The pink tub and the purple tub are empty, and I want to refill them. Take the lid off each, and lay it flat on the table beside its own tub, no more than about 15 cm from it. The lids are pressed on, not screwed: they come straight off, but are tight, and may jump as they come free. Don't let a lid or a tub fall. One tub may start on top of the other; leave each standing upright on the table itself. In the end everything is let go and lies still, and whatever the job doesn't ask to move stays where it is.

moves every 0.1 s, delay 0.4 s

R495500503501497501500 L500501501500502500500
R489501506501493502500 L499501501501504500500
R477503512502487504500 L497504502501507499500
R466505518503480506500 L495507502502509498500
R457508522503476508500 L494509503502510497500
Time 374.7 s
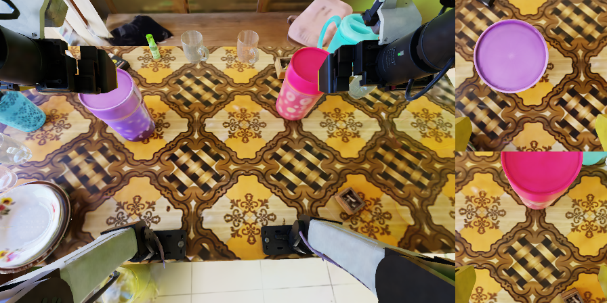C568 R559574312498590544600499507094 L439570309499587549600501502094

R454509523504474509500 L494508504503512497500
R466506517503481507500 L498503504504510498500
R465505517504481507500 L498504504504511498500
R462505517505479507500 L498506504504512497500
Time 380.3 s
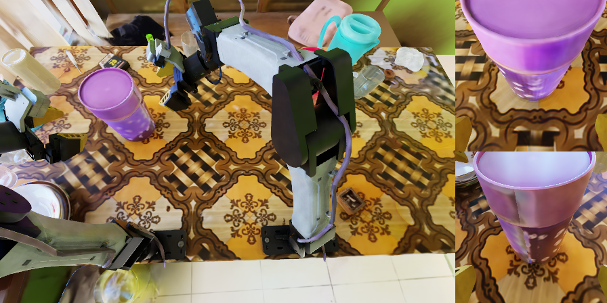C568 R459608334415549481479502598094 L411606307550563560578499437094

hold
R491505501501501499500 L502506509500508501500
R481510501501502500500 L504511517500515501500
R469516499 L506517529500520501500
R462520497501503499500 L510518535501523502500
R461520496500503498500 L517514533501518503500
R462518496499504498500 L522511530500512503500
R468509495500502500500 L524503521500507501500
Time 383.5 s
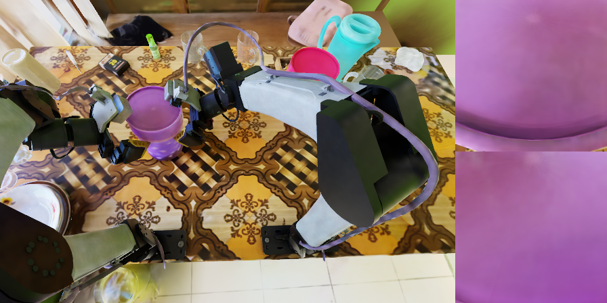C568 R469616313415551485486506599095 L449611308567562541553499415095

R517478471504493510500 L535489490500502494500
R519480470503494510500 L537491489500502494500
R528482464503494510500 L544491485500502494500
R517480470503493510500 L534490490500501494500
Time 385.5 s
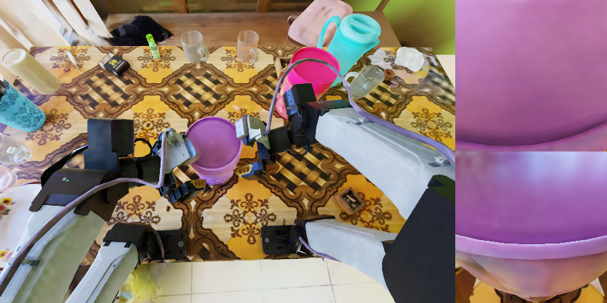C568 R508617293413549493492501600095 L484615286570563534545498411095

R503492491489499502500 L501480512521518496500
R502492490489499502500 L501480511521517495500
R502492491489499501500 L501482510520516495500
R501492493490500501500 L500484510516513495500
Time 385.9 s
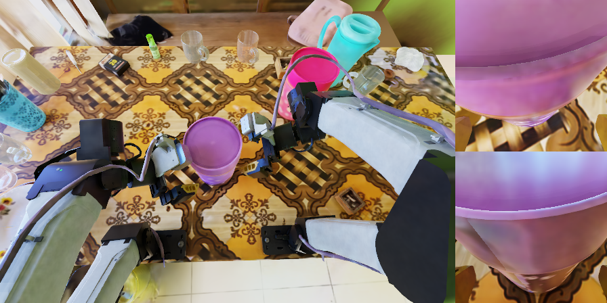C568 R510616294413549488490506599095 L481616285576559528535500406095

R502493494491500501500 L500486511514511496500
R502494493492501501500 L500488510511509497500
R502494495492501501500 L498488512510508497500
R501495495494501501500 L498490510508506498500
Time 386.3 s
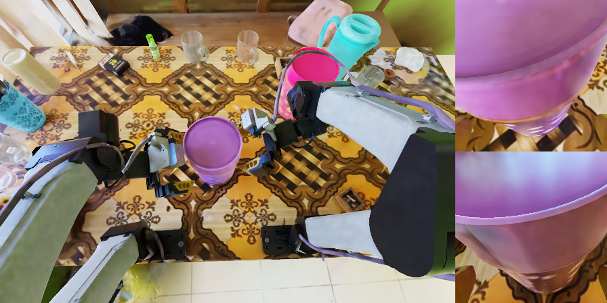C568 R510615294413547483488514598095 L481614288583551523521510403095

R501495495495501501500 L499491507507504498500
R501495494496501501500 L501492504506502499500
R501496494496501501500 L500492504504501499500
R501496494496501501500 L500493505504501500500
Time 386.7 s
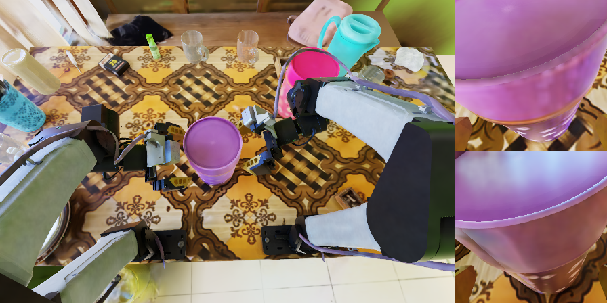C568 R510614294413546481488518598095 L480613290586547519513515402095

R501496494496501501500 L500493505503501500500
R501496495496501500500 L500494505
R501497496 L500496503
R501498497
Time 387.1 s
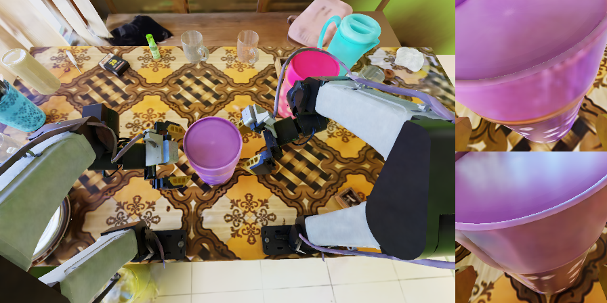C568 R510614294413546480488519597095 L480613290587546518511518402095

R500499498
hold
hold
R495496502501501504500 L503498502501500497500
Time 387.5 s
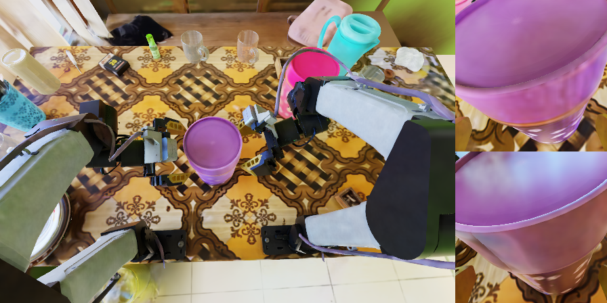C568 R511613293413545479489523597095 L480611292587545519510520403095

R491494504501502507500 L505496504502501494500
R488495504500502509500 L508497505502501491500
R487497503500502510500 L510498504502502490500
R487499500499501509500 L512498501502502491500
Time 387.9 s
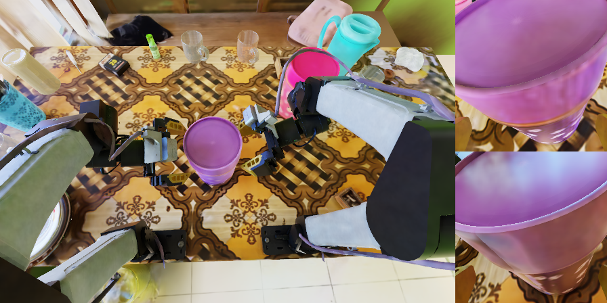C568 R511613293413544480489523597095 L480611292587545519510520403095

R487500498499501508500 L511500498501502492500
R489498498499500507500 L510500495499502493500
R488496497500499506500 L510496494498502492500
R485491496500498509500 L514491491497503489500
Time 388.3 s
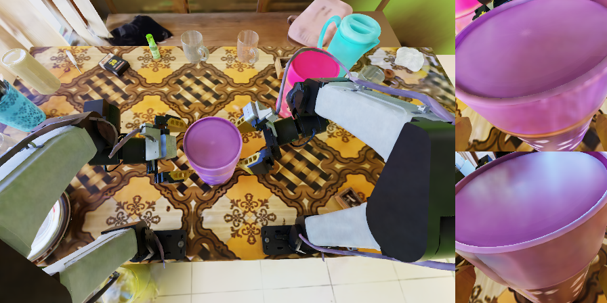C568 R508611294409537482489522597095 L482610293591538518511521403095

R482487495499497511500 L517487489497504486500
R479483493498496514500 L520483487497505484500
R476479492497496516500 L523479485497507481500
R477479490493497516500 L523478486500507481500
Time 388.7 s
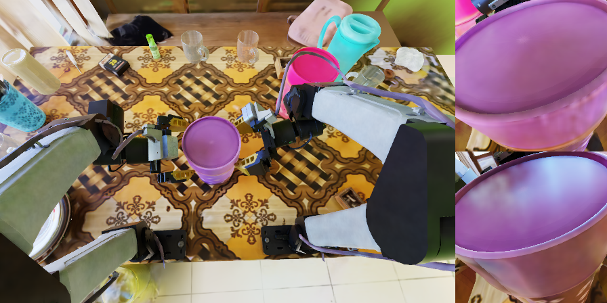C568 R507611293408534482489523597095 L483610293592536518510522403095

R477478489489498516500 L523476488503508480500
R478479487484499515500 L523475491508509481500
R478479485480500514500 L523473493513509482500
R479479484475500513500 L522472495517509482500
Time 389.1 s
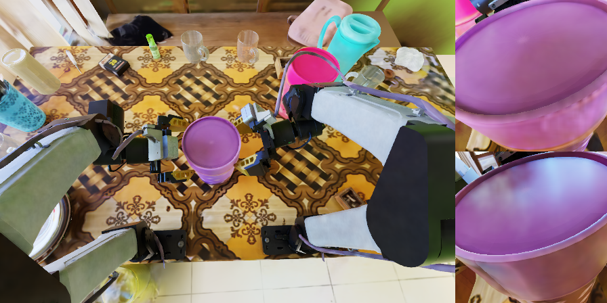C568 R506611293408534482488521597095 L483610293592536518510523403095

R479478482469501512500 L522470496522510483500
R480477482465501511500 L521469496526511483500
R480476483462502510500 L521468496529511484500
R480476484460502510500 L521467495531511484500
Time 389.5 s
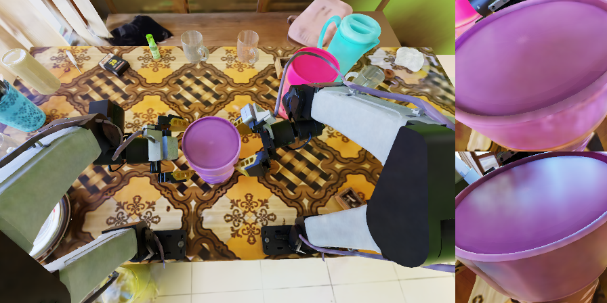C568 R506611293408533481488523597095 L483610293592535517509524403095

R480476484460503510500 L521467494532511484500
R479477485464503510500 L521468494529511484500
R478479487470502511500 L521470493524511483500
R480483491479501510500 L519476493516510484500
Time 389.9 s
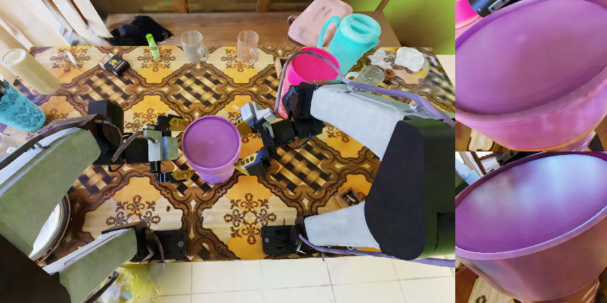C568 R506610293408533480488526596095 L483609294592535518509526404095

R483487495487501509500 L516482492509507486500
R488494498494500506500 L512490492502505489500
R493499501500499504500 L508497492498502492500
R493500502500499503500 L508498492497502493500
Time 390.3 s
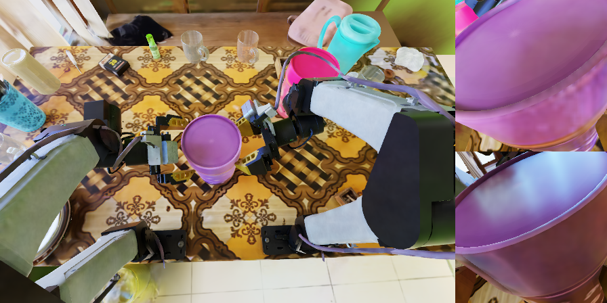C568 R507609292408532478489535593095 L483609293591535521509533406095

R498502502501498500500 L503501493497500497500
R502505503501498497500 L499503493497499500500
R505507503501498495500 L497505494497499502500
R507508503501498493500 L495506494496498504500
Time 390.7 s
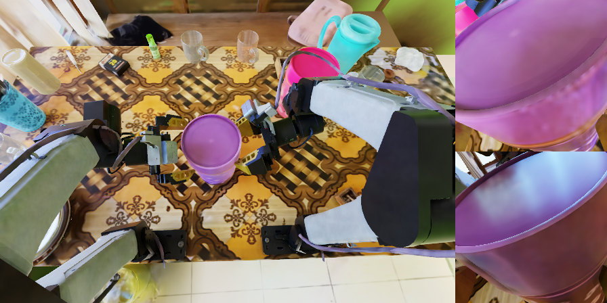C568 R507609292408532478489535593095 L483609293591535521509533406095

R508509504504497492500 L493507494494498506500
R510509504507497491500 L491507495492497508500
R511509504509496491500 L489507496491497510500
R509508503511497493500 L490507499491498509500
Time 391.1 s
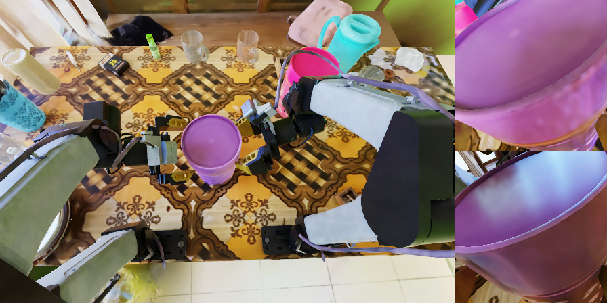C568 R507609292408533477489534593095 L483609293591535521509532406095

R506506502512497495500 L492507500491498507500
R504505501510498496500 L494508499492499505500
R503506501507498496500 L495508498494499504500
R503508500504498496500 L496508498496499504500
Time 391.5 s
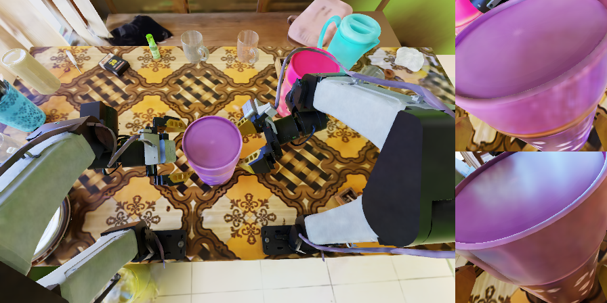C568 R509611293411539477490532594095 L481609292590539521510527404095

R503509500503498496500 L496507498497499504500
R503509500503498497500 L496507499498499504500
R502508500502499497500 L497505499498499504500
R501506499 L498504499
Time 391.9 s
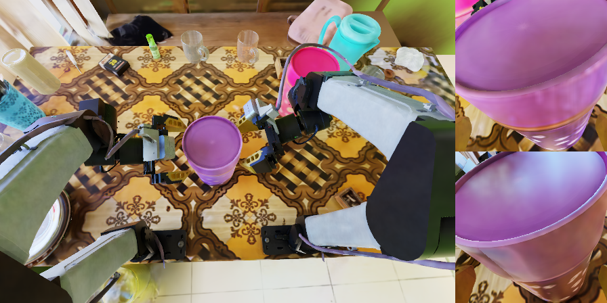C568 R510610294411541480489525596095 L480609293589541519510522403095

R501503500 L499502499
hold
hold
hold
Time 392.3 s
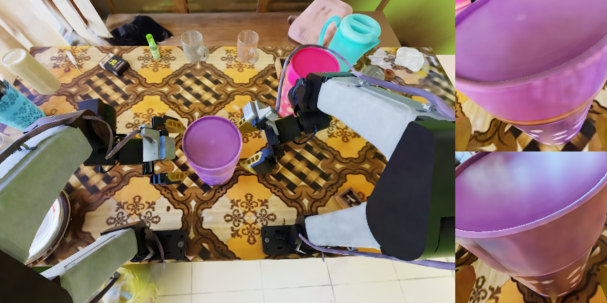C568 R510611294413544480489523597095 L480610292588544519510521403095

hold
hold
hold
R498501502505502503500 L501503497496495500500
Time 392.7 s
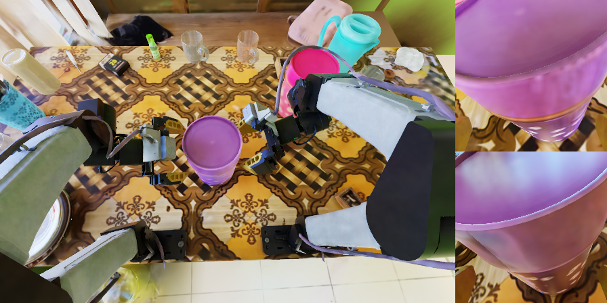C568 R511612294413545480489522597095 L479611292587546519510520403095

R497503505511503506500 L502505495492490501500
R496504504514504508500 L503508492487484502500
R496503506516505510500 L503509492484481502500
R493502507514505510500 L504510497482479501500
R491501507513505510500 L505511503481478500500
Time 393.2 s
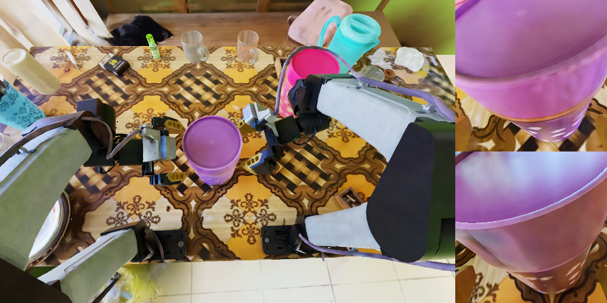C568 R510613294413545481489520597095 L479611292586546520513519403095

R486499506509504508500 L509509508486484500500
R482497504505503507500 L512506510492490500500
R482493501502500507500 L513501509497496498500
R484491498500498507500 L512497507501500497500
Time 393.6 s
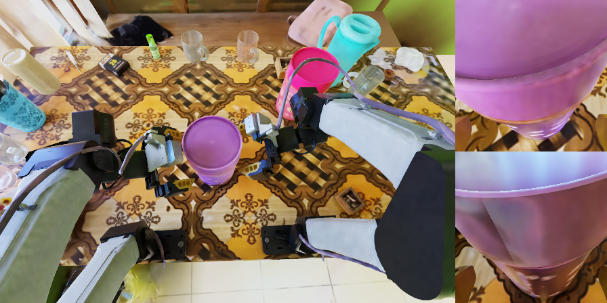C568 R510616293410543490492507599095 L481612288581551528529507405095

R488490497499497508500 L510494505503502496500
R489490494499496508500 L510492502504504495500
R489487493499496509500 L511490499505506494500
R489484493499496509500 L511487498506507494500
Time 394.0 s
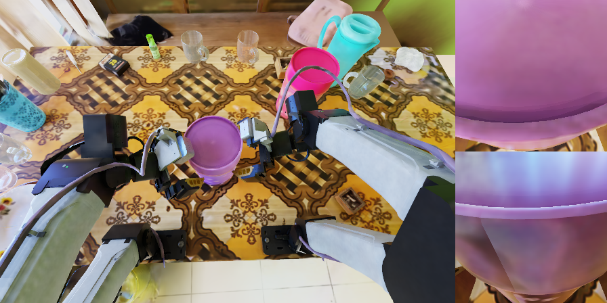C568 R506617292409540494494501600095 L485613288579554530536498407095

R487479498500496509500 L508483500506508495500
R484474503501496509500 L505478501507508495500
R474474514503495508500 L495479510507507495500
R465474525505495508500 L487480520509506495500
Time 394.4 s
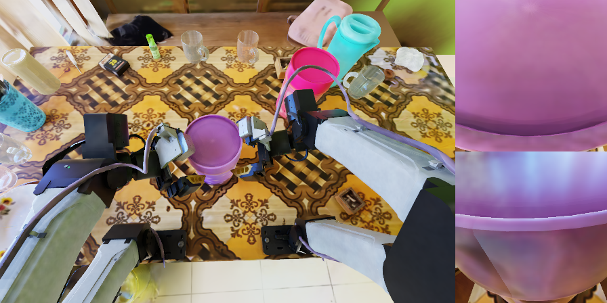C568 R506616293408540495495503600095 L485613289579553531539496408095

R467477526505495508500 L489483518509507494500
R464482527504494508500 L487486521508507494500
R461484527503494508500 L484485523508505494500
R458484530503493507500 L482483527509504494500
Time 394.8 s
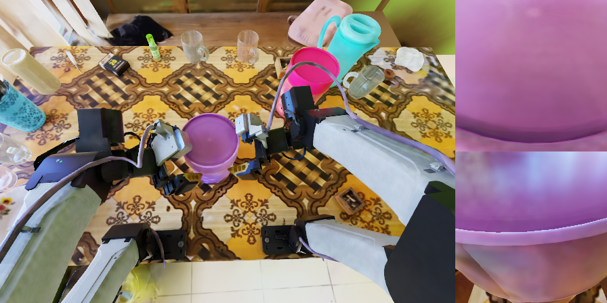C568 R503614294408539493495505600095 L482611291578554532540496408095

R456484531504493507500 L480483530509504493500
R455485530504493507500 L480483531508503493500
R456486528504493506500 L481484530508503493500
R455487527504493506500 L481484530507503493500
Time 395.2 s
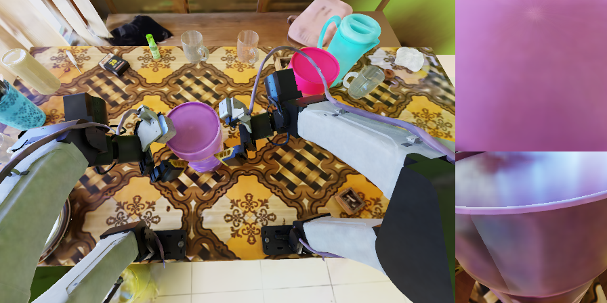C568 R494613302408538491492505600095 L473612298577556532542494409095

R454487525503492506500 L480485531507502492500
R454488524503492506500 L481485531506502492500
R453489523503492506500 L481486531506501492500
R453489522503491506500 L482485531506501492500
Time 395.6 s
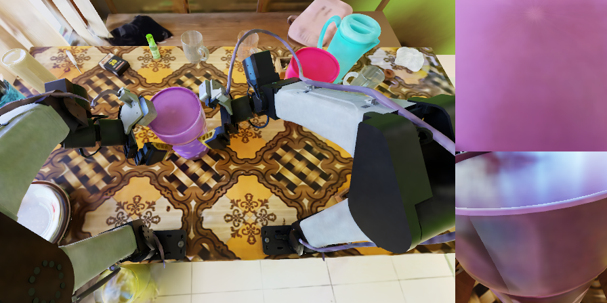C568 R483612312408538488489505599095 L463612308576556534544495410095

R453490520503491506500 L483486531505501492500
R452490519502491505500 L483487531505501492500
R452491517501491505500 L483487531504501491500
R453492514501491505500 L485488528503501491500
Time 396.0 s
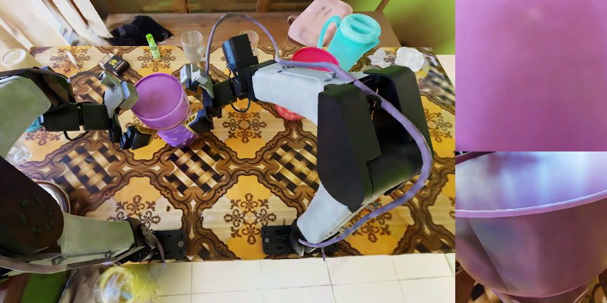C568 R473611323409538486487505599095 L452611318575556536546496411095

R453493513500491505500 L486488529503501491500
R452494512500491504500 L486489529503501491500
R458494506500491504500 L492489524503501491500
R459494504500491504500 L493490523503502491500
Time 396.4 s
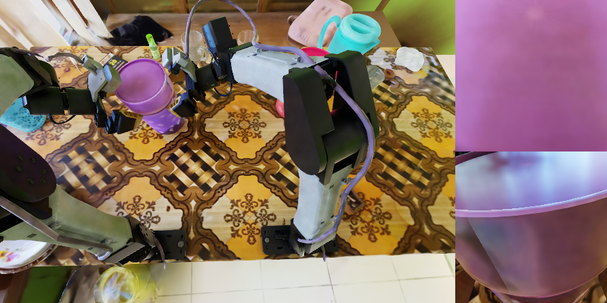C568 R462611333409538484484504599095 L442610328573556539548497413095

R458494503500491504500 L494490524503502491500
R458497504502491505500 L494494525504502492500
R461501500502491506500 L497498522505502492500
R469508492501491505500 L505505513503502492500
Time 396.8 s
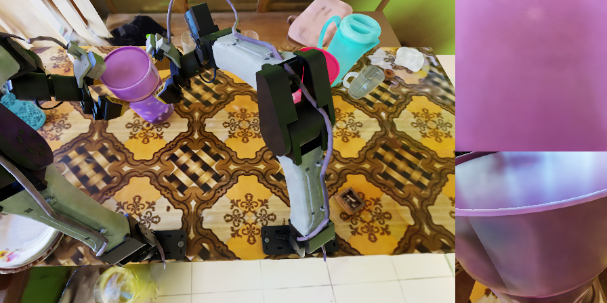C568 R452610342409537482482503598095 L432610336572556541550497414095

R474513489501492504500 L510509510503503492500
R485512493501495503500 L508508505502502494500
R493512500501498502500 L503508502502502497500
R504508503501498502500 L493506497501500497500
